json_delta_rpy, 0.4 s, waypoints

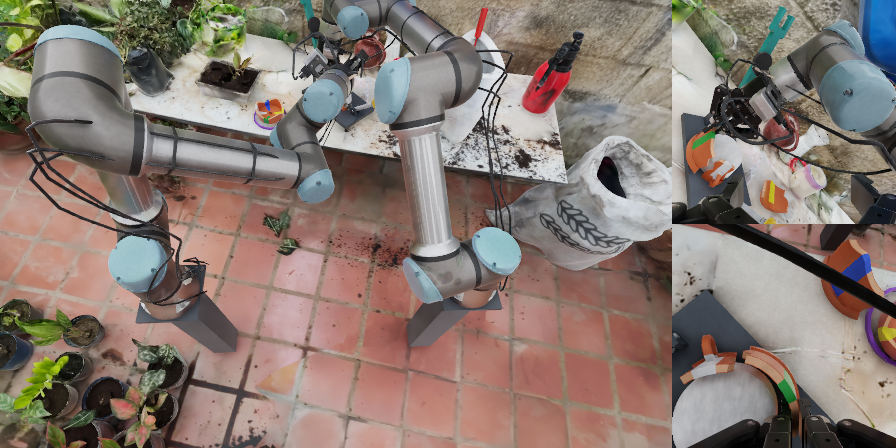R 676 -19 87, -14 19 -97, 8 98 18, 9. L 482 -86 295, 87 -24 -44, 16 -70 70, 87. Camera -355 -7 947, 49 -4 -87, -4 -100 2

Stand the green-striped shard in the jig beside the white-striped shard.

{"right": {"position": {"x": 2.9, "y": -5.9, "z": -3.4}, "rotation": {"roll": 0.0, "pitch": 0.4, "yaw": 0.4}, "grip": 0.00}, "left": {"position": {"x": 0.0, "y": -0.1, "z": -0.1}, "rotation": {"roll": 0.0, "pitch": 0.1, "yaw": 0.0}}}
